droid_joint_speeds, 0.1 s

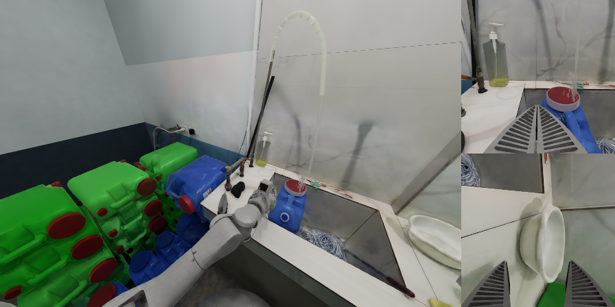R joints -120 -21 47 -118 -29 -16 6, 220 -765 97, 64 -63 -45, 32 -32 89, 96. L joints 44 13 49 -117 -22 37 23, 548 -194 143, 78 -54 -31, -57 -82 0, 0. Base. Camera 49 24 637, 87 0 -50, 0 -100 0

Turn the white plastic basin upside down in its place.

[0.00, 0.00, 0.00, 0.00, 0.00, 0.00, 0.00, 0.22, 0.00, 0.00, 0.00, 0.00, 0.00, 0.00, 0.00, 1.00, 0.000, 0.000, 0.00]
